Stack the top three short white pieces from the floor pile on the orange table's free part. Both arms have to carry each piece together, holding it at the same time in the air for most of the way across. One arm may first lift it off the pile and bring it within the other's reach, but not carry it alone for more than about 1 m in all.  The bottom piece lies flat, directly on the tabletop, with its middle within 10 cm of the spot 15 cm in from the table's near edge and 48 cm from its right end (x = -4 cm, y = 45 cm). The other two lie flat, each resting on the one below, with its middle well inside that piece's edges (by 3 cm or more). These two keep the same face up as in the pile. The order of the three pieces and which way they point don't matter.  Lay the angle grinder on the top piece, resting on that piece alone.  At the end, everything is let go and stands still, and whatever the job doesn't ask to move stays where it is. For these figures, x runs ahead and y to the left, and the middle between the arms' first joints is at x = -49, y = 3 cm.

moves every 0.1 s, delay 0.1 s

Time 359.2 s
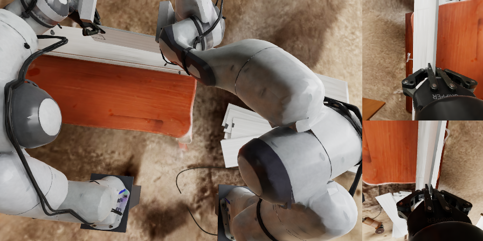C573 R504674386495597526511475596009e555583263 L418673402529593520487525404009e421582275

R407501474504500501491 L405509456504498500492
R408501473504500501491 L405509454504498500492
R408502473504500501491 L405510455505498500492
R408503474504500501491 L405510455505498500492
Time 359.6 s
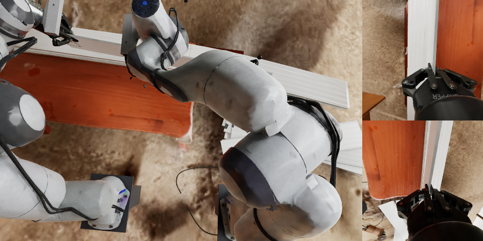C573 R476677377496595530510471595009e546587263 L389676392530592523487528405009e414581272

R408506476504501501491 L406514457505498500492
R408509477503501500491 L406517459504498501492
R409515479503502500491 L407524463504499500492
R409520481503502500491 L407530468504499500492
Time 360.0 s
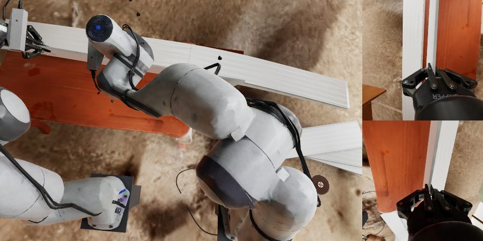C573 R447680368495594534508466594009e534593264 L360678381530591529489533406009e408581271

R416524486503503500491 L414533475503500500492
R422525489503503500491e445559504 L420534481503500500492
R436522495503503500491e451557502 L434531487
R446518498502503500491 L445528490502501500492
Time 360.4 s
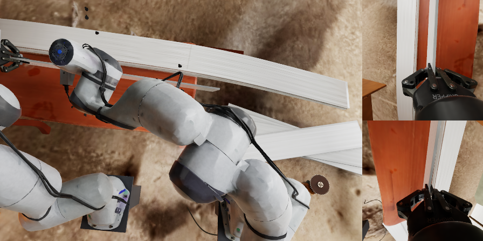C573 R422687361495592538507462592009e521605265 L335686373530589533490537408009e399586275

R461512500501503501491 L459521492
R471507502500503501491 L470516494
R484501504499503502491 L482510495
R492497504499503502491 L491506495
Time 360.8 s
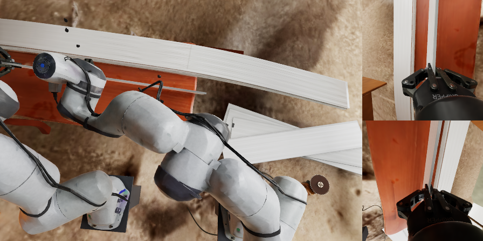C573 R410693359496591541507459591009e511617265 L323692372530589535490539409009e393591280

R497495503498503502491 L495505494
R499494502498503502491 L497504493
R499495501498503501491 L498505492
R499495501498503501491e496504498 L498506492
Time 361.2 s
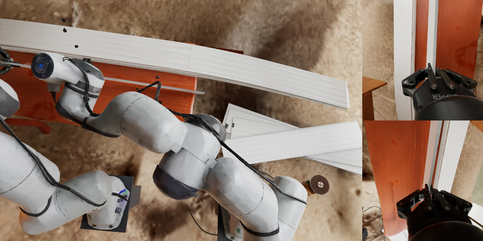C573 R409693360496591541507459591009e510619266 L322692373530589535489539409009e392592281

R499496501498503501491 L498506491
R499496501498502502491 L497506491
R499497501498502502491 L497506491
R499497501498502502491 L497506491
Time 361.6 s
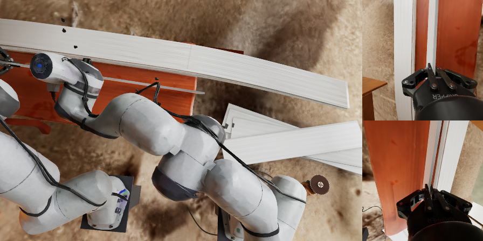C573 R409693360497591542508459591009e510620265 L322692373530589535489540409009e392593281

R499497501498502502491 L497507491
R499507501498502502491 L497516491
R499518502498502502491 L497524492
R499524502498502502491 L497528492
R499527503498502502491 L497529493
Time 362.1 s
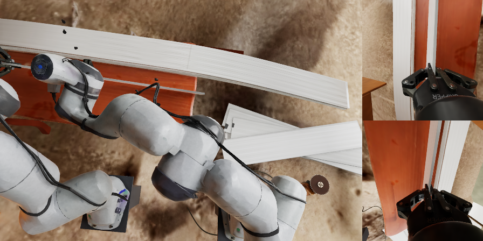C573 R409695360497591541508459591009e509620265 L322694372531589534489539408009e391593282

R499525503498502503491 L498523494
R499523503498502503491e493510496 L498517495
R500519503498502503531e494508496 L499509496
R501515503498502502531 L500503496
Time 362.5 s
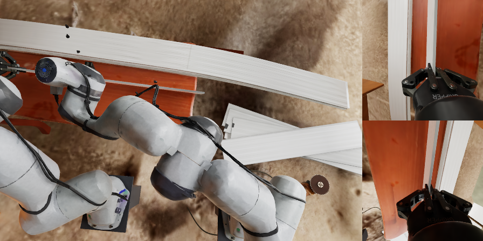C573 R409699360497591541508459591009e508622265 L322702372531589533489538408009e390596284

R501514502498502502531 L500499495
R500512502497502503522 L500498495
R499508501497501503511 L500498495
R498506500497501503500 L500498495
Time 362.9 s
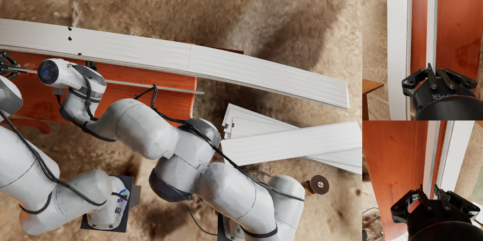C573 R410701361498591542508458591039e507623264 L321702372531589533489538408009e389596284

R498506499497501503500 L501498495
R498506499497501503500 L501498495
R498506499497501503500 L502498496
R498506499497501503500 L502498496
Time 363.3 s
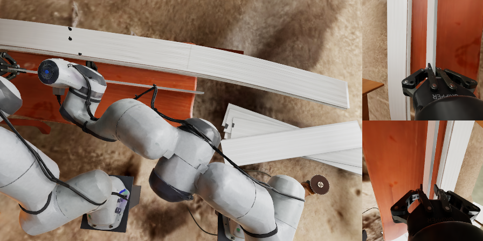C573 R410701361498591542508458591040e507623264 L321703372531589534489538408009e389596284

R498506499497501503500 L503498496
R499506500498501502500 L503498496
R500491494499501502508 L502499490506499500492
R502476488499500501508 L502501485511499500492
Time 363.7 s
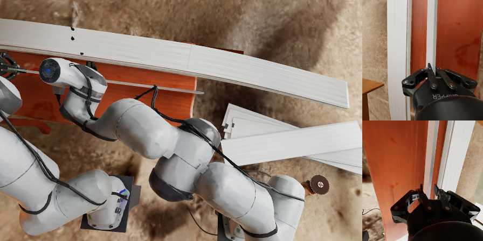C573 R409702360496591540509460591040e507623264 L321703372531589534489539408009e389596284

R503462482499500501508 L501503478515499499492
R513464486 L502506471520499498492
R525471492e511463482 L504507468523499498492
R535481500e513464484 L506514465525499498492
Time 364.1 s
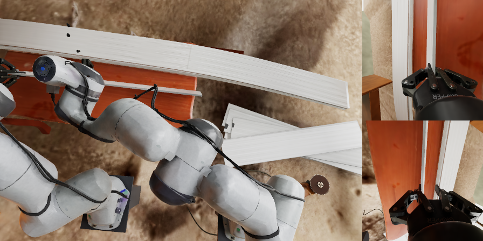C573 R408694359494591541510460591048e508619262 L319705368532582548490553416009e387595280

R539487504 L507520465525499497492
R536491504 L508526467521499498492
R532493501 L508530470518500498492
R526494498 L509527478513501498492
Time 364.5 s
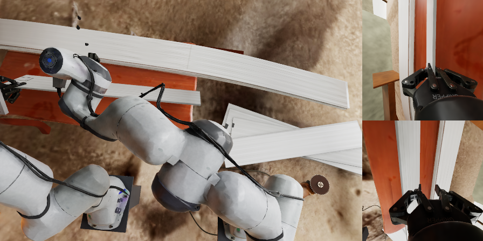C573 R417690362496591541510459591048e511612260 L317713357532567567492573432009e381594275

R517495495 L508533483508502498514
R510497493e503489491 L508538485504502498500
R506498492e500493491 L508534488501502498500
R504498493 L508535490500501497492
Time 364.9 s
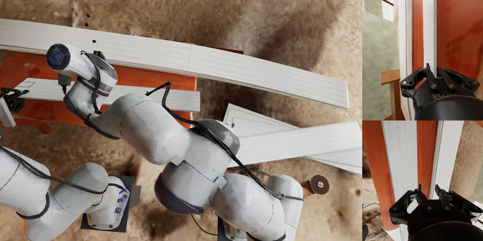C573 R422689363496591540510460591048e513609259 L317721351532561573492578438020e377597273

R502499492 L506531493501501497488
R502499493 L505524496501501498490
R502499494 L504521497
R502499494 L504517498499501498513
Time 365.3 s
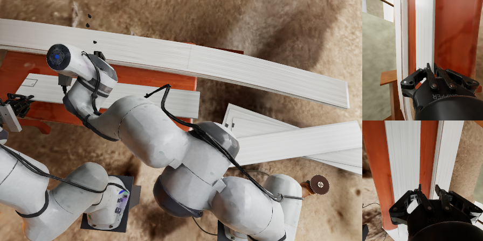C573 R422689363496591540510460591048e513608257 L318727348533559574492579440016e374601274

R502499494 L504514498498501498513
R502499494 L504512491498501498523
R502499494e497498492 L503507486498501498512
R502499494e497498491 L501496478499501499519
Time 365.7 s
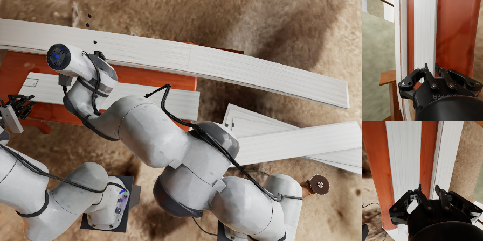C573 R422689363496591540510460591048e512608257 L318730347533559574493579439034e373601274

R502499495 L502488471499501499510
R500500495 L505473474499502498516
R500501496 L511461479499503498507
R501501497 L515456484498503498506
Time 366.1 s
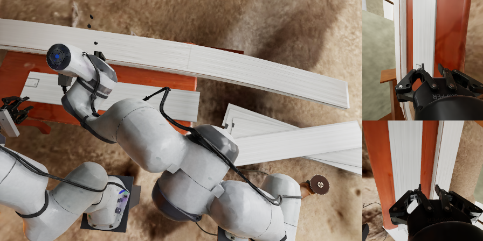C573 R422688362495592540510461591048e512608256 L314727343531559575493580440052e373600272

R501501498 L518457491497502497500
R501501498 L520463494497502496500
R500501497 L520471496497502496500
R500501497 L520478497496502495500
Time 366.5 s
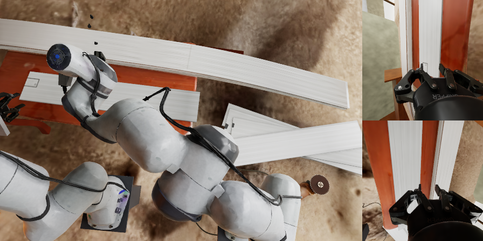C573 R422688362496592540510461591048e512608255 L314715342530558575491580441055e377594268

R500501497 L519484496496502495500
R500501497e496502494 L518487496496503496500
R500501497e496502494 L518489495496503496500
R500501498 L517489495496502496500
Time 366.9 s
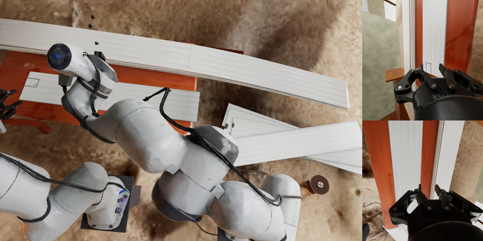C573 R423688362495592539510461592048e512608255 L314710344531558575491581442055e379592267

R499502498 L517489495496502496500
R499503499 L517489494496502496500
R499503500 L517491493495502496500
R499503501 L517494492495502496500
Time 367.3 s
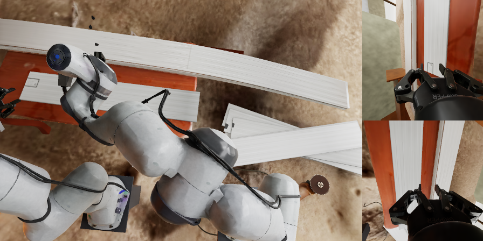C573 R423688361495592539510461592048e511608254 L314707345531558576491581442055e380591266

R499502501 L517497492496502496500
R499502501 L516498491496502496500
L516499491496502496500
L516499492496502496500
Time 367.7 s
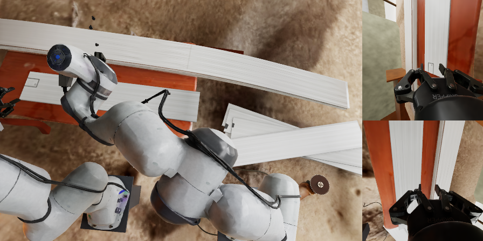C573 R423688361495592539510461592048e511608254 L315707345531558575492581441055e381590266

L515499492496502496500
L515499492496502496500
L513498493496502497500
L511498494497502497500
L511498494497501498500
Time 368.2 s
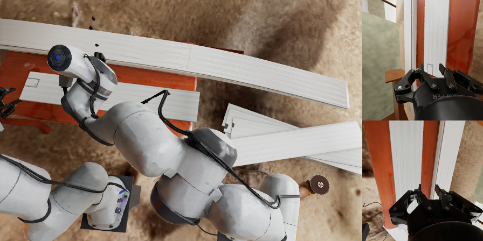C573 R423689361496592540510461592048e511608254 L316707344532559574492580440055e381590266

L510498494497501498500
L510498494497501498500
L509498495497501498500
L509499495497501498500
L509499495497501498500
L509499494497501498500
L509499494497501498500
L509499494497501498500
L509499494497501498500
L509499495497501498500
L508498496
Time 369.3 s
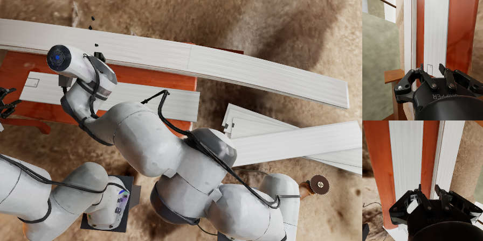C573 R422688361495592540510461591048e511608254 L317707343533559574492579440055e381589266

L506498497
L504499498
L503500498
L502500498
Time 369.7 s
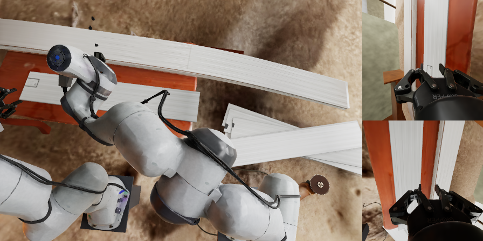C573 R422688361495592540510461591048e511608254 L318706343533560573493579439055e382589266

L502500498
R513501503 L512500504498501499500
R525502507500500501500 L521499511497500499500
R548505513499499502494 L538498523494500500500
R568507515498498504494 L550498531492499501500
R589507515496497506488 L564497540489499502507
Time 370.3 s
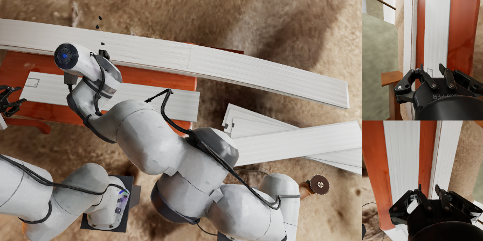C573 R428690366495591541510459591045e513606254 L324706346535561571494577436055e386587266

R602506513495497507493 L573496544488499503507
R608505509495496507488 L577495545488499503510
R607506504495496508493 L577495544488498503500
R603507500495495508488 L576496542488498502507
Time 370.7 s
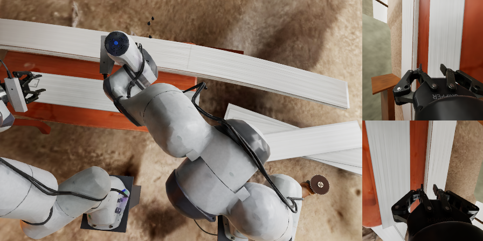C573 R458693378491591540510461591033e524597257 L347706361534570563493569428064e397583267

R598507499496494509493 L574497542488498502500
R596506498496494509488 L572498542488498502507
R595505497497494508493 L571498543488498502500
R595503494498495508488 L572499542488498502507
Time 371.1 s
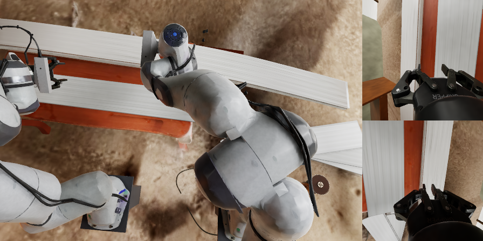C573 R491697384484592536510465593021e539589261 L371704374533578553492559419071e407580268

R594502491499495508493 L573498542488499502500
R593501485499495508487 L574498541488498502507
R592501481499494508492 L575498541488498502500
R591501474499494507488 L577500538488498502507
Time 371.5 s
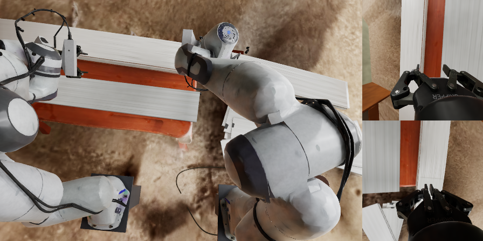C573 R523700386476591534510467594009e552585264 L396703384531585542491546412078e414580270

R590501469499494507494 L579503536488498502500
R587500463500493505495 L580506532487498502507
R585499458501493504500 L582509529487498502500
R583499452502493503500 L584511523488499501500
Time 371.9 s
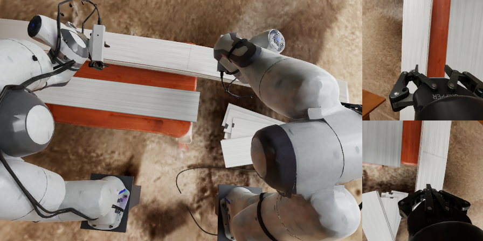C573 R555703381470590533507468594000e564582263 L422700390528591530492534406086e421580272

R582499447502493502500 L585512518490499500500
R579499441502492502500 L584513511492499500500
R577499438503492502500 L585513505494500500500
R573499433503493503500 L586512497495500500500
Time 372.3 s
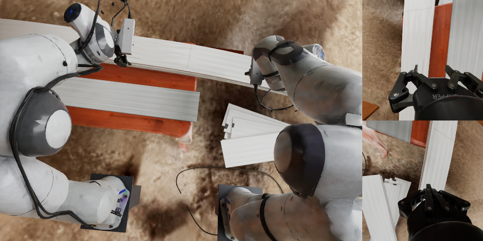C573 R585705369468589533502466594000e573579259 L449701391527594522492525403088e428582275

R570499431503493503500 L586512492495500500500
R567499428503494503500 L585511487496500501500
R565499427504493502500 L584511483497500501500
R564503428503493502500 L583512478497500501500
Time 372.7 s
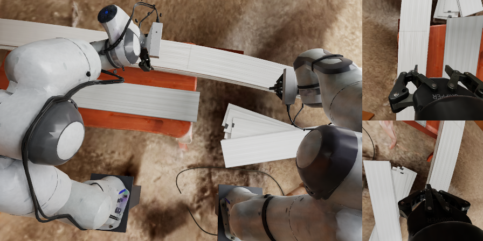C573 R612707351466588534498464593000e580577253 L475701384527595517491520402088e435582274

R564508430503492501500 L581513473
R566517436502492501500 L579514469497499500500
R568527441502491501500 L578515466497499500500
R570544452500491500500e539526539 L578515464497499501500
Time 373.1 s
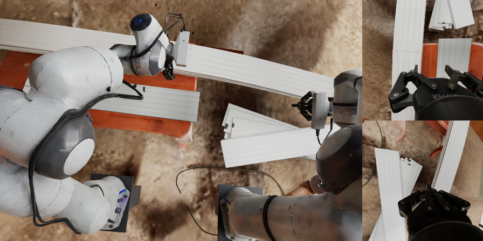C573 R636709330464586537494458591000e588578251 L500702373526596513491516402088e441582272

R573557464499491500500e548539554 L578515464497500501500
R570573480495494499500 L580516464
R565585491492496498500 L581517466497500500500
R557595505489498497500 L583521469
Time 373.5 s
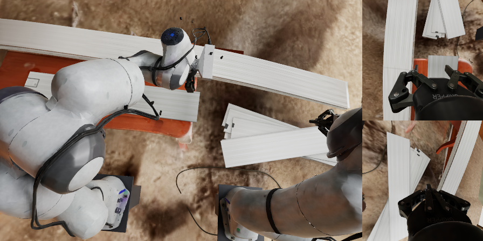C573 R660722316465586536488458590000e599587262 L523703357525596510490513401088e447583269

R550600516488498496500 L584525471497499500500
R543602525489499496500 L585533473497499500500
R541603530490500495500 L586539474497499500500
R537603534491501496500 L585547476
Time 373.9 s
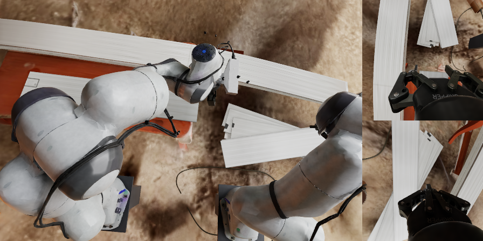C573 R676750319469591526485468594000e612608279 L545707344524597507490510401088e456587268

R535602537491502496500 L585552478
R531593536492503497500 L578554482
R529586535493503497500e525593506 L571555486
R525572529495503497500e521581498 L558550493
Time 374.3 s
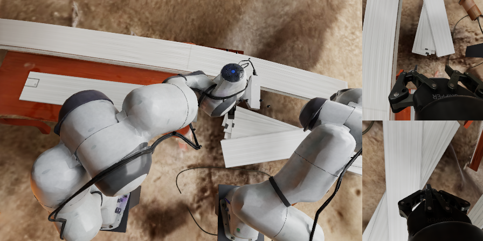C573 R685778328473595517484478596000e619635288 L567718332524597505490508401088e469596270

R522559524495502497500 L549545498
R518541517496502498500 L537536503
R515528513497502499500 L528529505
R510515508 L519521507
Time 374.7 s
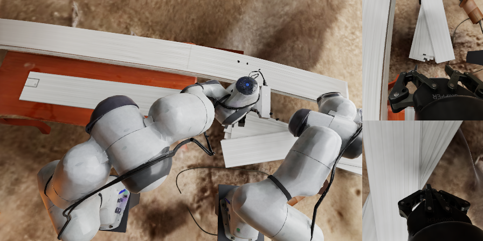C573 R691796334476596514484482597000e623656289 L579728327524597505490508401088e478605271

R506506503 L513515508
R502501499 L510512508
R500498497498502502500 L508512507
R498498497498502502500 L508513506
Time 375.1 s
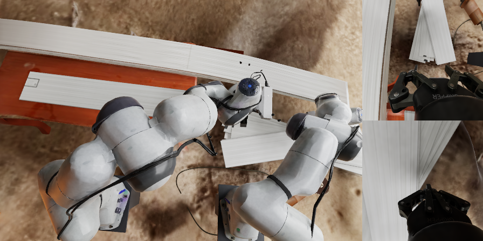C573 R693799336478596514484482597000e624662287 L581729328524597506490508401088e480607271

R498498496498502502500 L507513506
R497498496498502502500 L507513505
R497499496498502502500 L507513505
R497499496498502502500 L507513505
R497499496498502502500 L507513505
R497499496498502502500 L507513505
R497499496498502502500 L507513505
R497498497498501502500 L506510504
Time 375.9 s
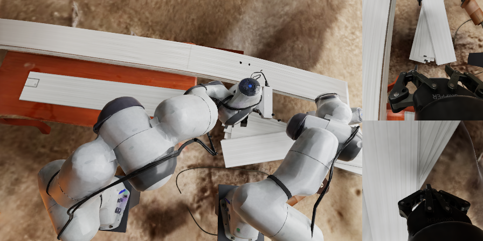C573 R693799336478597514484483597000e624662287 L582730328524597506490508401088e480608272

R497497498 L504506503
R498497500 L503502502
R498497501 L502499501
R498497501 L501498501
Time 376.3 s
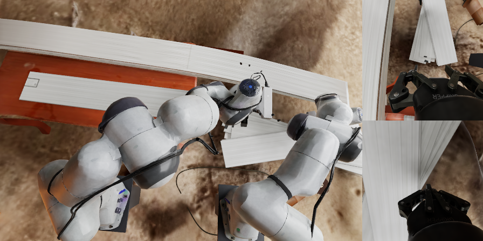C573 R693799335477597512485484598000e624662287 L583733329524597506490508401088e482611273

R498497501
R498497500
R499497500
R499497500
R499497500
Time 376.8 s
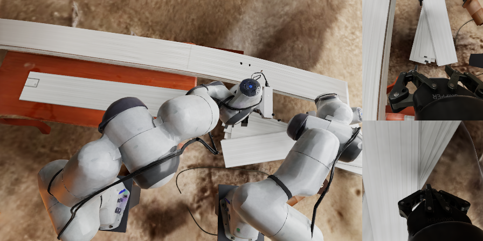C573 R693799336477596512485484598000e624662287 L583733329524597506491508401088e482611273

R499497500
R499497500
R499497500
R498510500
R498524500
R498528499
R500530499
R502527500
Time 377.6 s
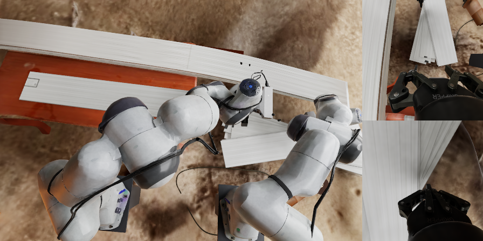C573 R692802335475596513486483598000e625664286 L583732329525597506491508401088e482611273

R503522501
R504516502
R503513502
R503511502e505510493
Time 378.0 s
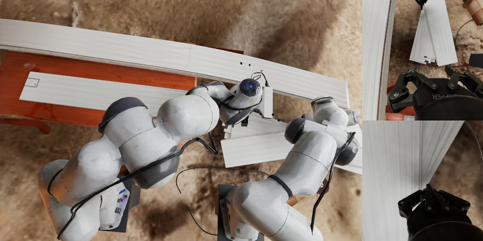C573 R691807335475596513486484598000e626669284 L583732329525597506491508401088e482611273

R503510502e505508493
R504509497
R506507490
R507506485
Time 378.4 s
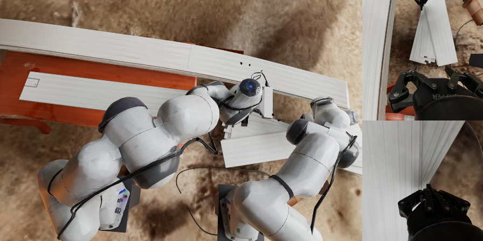C573 R692808335475596512486484598000e627669283 L583732329525597506491508401088e482611273

R505506481
R503505480
R502504477
R503503472
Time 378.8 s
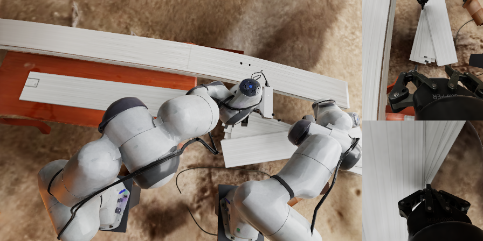C573 R693808333475596513487483598000e628669282 L583732329525597506491508401088e482611273

R504503468
R504503465
R503503464e508482495
R503504462e509482495
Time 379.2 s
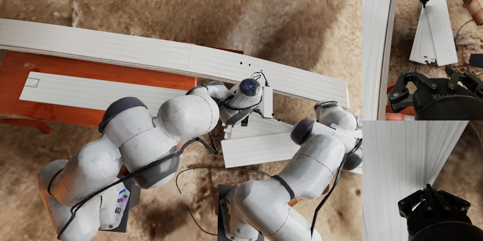C573 R694807329475596514486482598000e629666281 L583732329525597506491508401088e482611273

R502504460
R502504457
R502504457497499498500
R501504458498499498500
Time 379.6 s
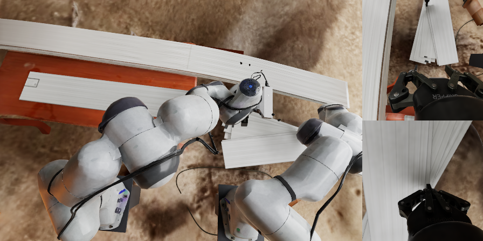C573 R696805323475596515487481597000e632662280 L583732329525597506491508401088e482611273

R500504459498499498500
R500498461498498498500
R500492463498499498500
R494486460502499500500
